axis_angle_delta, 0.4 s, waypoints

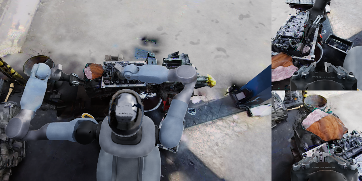R 478 205 712, 25 63 -73, 93 -36 0, 10. L 385 351 773, 16 -69 -71, -97 -23 0, 23. Camera -182 -42 1813, 46 2 -89, 7 -100 1

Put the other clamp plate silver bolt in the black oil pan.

right position: -4.0 -5.5 1.5; rotation: 0.10 -0.96 0.27 0.7; gripper: 0.0
left position: 0.0 0.0 0.0; rotation: 0.77 0.23 -0.60 0.5; gripper: 2.4
